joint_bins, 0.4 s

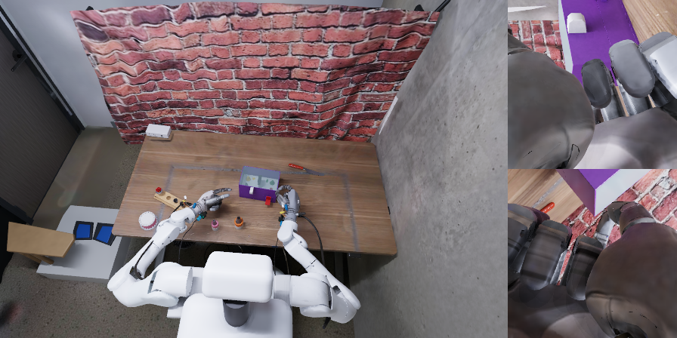R joints -61 -40 -31 -127 15 -33 -44, 557 -128 168, 62 61 -49, -64 75 13, 0, tips -50 -161 227, -51 -164 227, -28 -144 134, -8 -148 132, 10 -153 129. L joints 66 51 14 -112 -57 14 -4, 504 114 154, 4 -100 2, 65 2 -76, 95, tips -80 113 217, -84 227 215, -32 146 134, -10 144 129, 6 152 117. Camera -191 -40 1440, 56 3 -83, 8 -100 2

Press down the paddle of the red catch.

134 159 100 135 90 82 114 0 128 128 128 128 128 128 128 128 128 128 128 128 128 128 128 110 126 141 123 115 161 127 255 128 128 128 128 128 128 128 128 128 128 128 128 128 128 128
